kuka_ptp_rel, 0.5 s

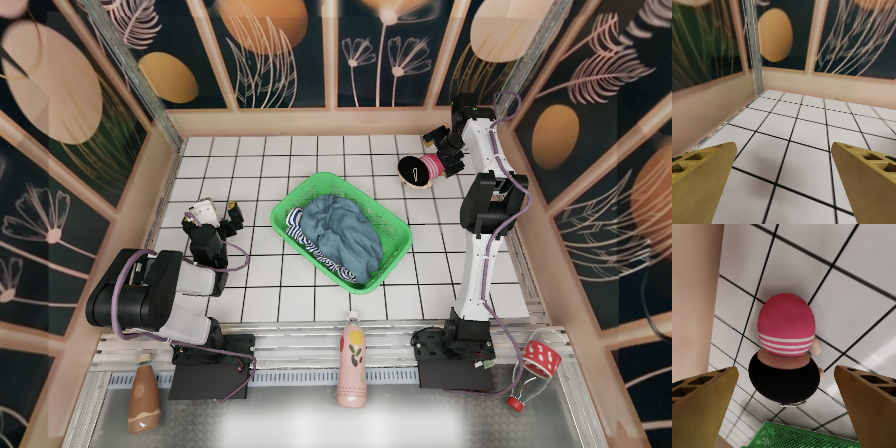R joints -3 137 132 -65 -6 58, 543 -336 115, 33 8 -94, -83 -46 -33, 93. L joints -3 89 11 68 -20 -6, 355 339 125, 95 28 -17, 29 -96 4, 93. Camera -111 -2 849, 50 -1 -87, -2 -100 0

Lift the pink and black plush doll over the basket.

R: PTP_REL {A1 0.00, A2 0.36, A3 0.65, A4 -0.39, A5 0.16, A6 -0.01}
